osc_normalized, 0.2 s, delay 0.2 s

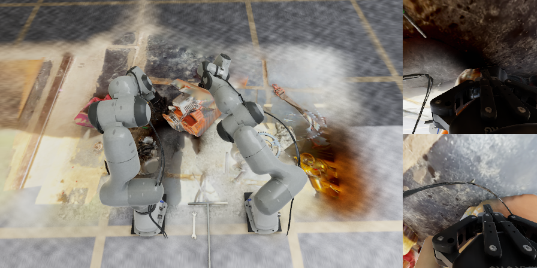R 705 6 50, -13 40 -91, -62 -75 -24, 0. L 566 239 76, -25 -43 -87, 87 -50 0, 0. Camera -193 16 1232, 46 0 -89, -2 -100 -1

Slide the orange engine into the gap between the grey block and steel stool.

[0.050, -0.033, 0.019, -0.003, -0.028, -0.013, 1.00, 0.027, 0.057, -0.013, 0.028, -0.018, 0.008, 1.00]
